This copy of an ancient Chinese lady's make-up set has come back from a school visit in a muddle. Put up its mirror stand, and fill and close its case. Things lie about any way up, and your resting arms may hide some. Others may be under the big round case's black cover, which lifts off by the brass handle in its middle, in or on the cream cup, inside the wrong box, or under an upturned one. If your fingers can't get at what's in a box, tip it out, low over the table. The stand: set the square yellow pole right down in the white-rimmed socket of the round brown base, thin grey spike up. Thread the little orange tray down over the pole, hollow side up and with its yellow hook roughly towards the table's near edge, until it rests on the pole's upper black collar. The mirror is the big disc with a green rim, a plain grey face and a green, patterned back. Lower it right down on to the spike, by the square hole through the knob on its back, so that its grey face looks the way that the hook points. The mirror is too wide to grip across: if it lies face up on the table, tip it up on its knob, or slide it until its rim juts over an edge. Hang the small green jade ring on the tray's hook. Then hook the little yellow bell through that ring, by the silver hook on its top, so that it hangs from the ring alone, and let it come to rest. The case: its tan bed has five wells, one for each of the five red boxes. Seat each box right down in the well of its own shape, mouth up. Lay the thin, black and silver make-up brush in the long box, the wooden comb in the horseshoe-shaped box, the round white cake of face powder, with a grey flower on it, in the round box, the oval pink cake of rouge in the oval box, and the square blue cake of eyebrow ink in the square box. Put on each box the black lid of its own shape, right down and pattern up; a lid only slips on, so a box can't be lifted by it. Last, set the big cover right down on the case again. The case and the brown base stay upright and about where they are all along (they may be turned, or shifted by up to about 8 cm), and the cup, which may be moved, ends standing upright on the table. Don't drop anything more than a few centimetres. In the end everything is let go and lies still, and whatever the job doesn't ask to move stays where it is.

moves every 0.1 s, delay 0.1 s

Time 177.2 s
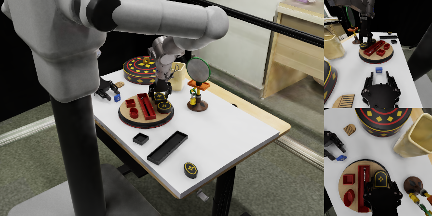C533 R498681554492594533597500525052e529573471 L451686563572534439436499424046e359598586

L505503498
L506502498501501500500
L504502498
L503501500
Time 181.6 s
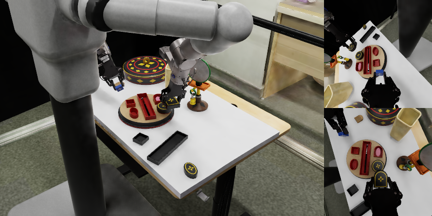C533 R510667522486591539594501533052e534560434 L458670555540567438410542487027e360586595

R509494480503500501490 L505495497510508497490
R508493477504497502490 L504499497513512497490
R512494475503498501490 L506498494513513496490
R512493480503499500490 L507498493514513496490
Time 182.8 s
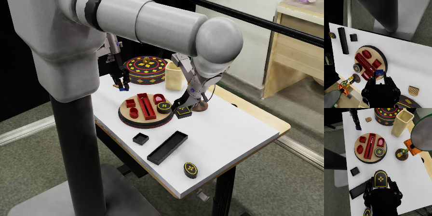C533 R518663503477585548591501542052e525558407 L463670551526592470429539559027e370593595

L506499492513514496490
L506499491513514496490
L506500492514513496490
L506499491513513496490
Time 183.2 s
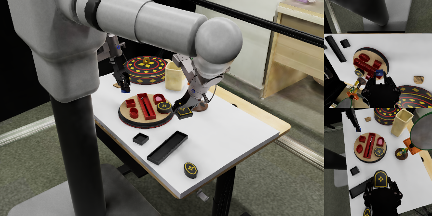C533 R518662503478585548591501541052e524558407 L466670549526595486444527578026e375597594

L505500491513514497490
L506500492514514497490
L506501491513513496490
L505501490513513496490e518503501
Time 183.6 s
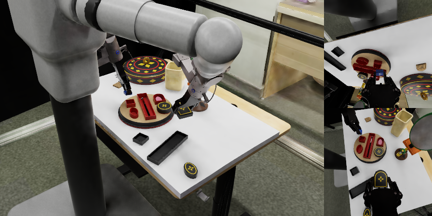C533 R518662503478585548591500541052e524558407 L468671547529596500462511592027e381601593

L502504492509510498490e515500503
L502506495504506499490
L501507499503503499490
L501507499503502499490
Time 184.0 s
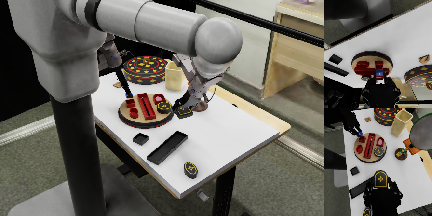C533 R518662503478585548591500542052e524558407 L469673546532594507471503596027e385602593

L500507497502502500490
L500507497502502500490
L500505498
L499503498e503497503
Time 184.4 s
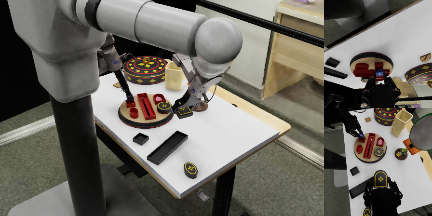C533 R518662503478585548591500542052e524558407 L469675545533594509473500596027e386602592

L499502499e503497503
hold
hold
hold
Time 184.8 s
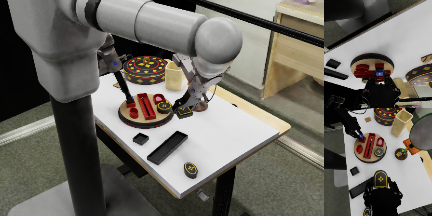C533 R518662503478585548591500542052e524558407 L469676545533594509474500596027e387602593

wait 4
L501503500501502498490
L501506500501503497490
L498508499
L497509499
L499505499
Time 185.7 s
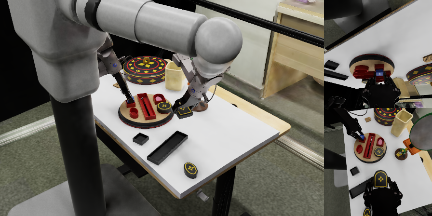C533 R518662503478585548591500542052e524558407 L470678546536593509476500597027e386602593

L499502498
L499501497500500500514
L499501498500500500507
L499500498
